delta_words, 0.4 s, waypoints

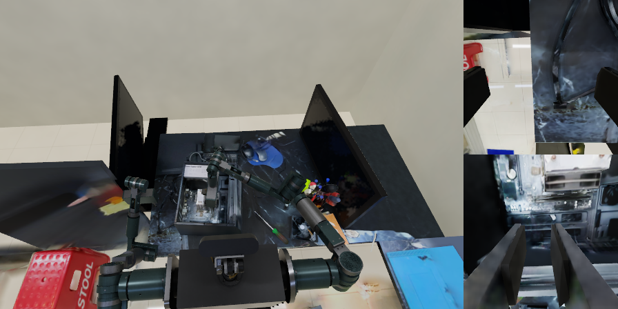R -92 1148 515, -5 100 0, 8 0 100, 18. L -455 1257 529, 1 100 3, 100 -1 7, 80. Camera 1393, 0 83 56, 100 0 0

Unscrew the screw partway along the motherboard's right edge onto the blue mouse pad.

R left 3 down 143 near 12 ccw 1 tipright 1 close 1 L right 0
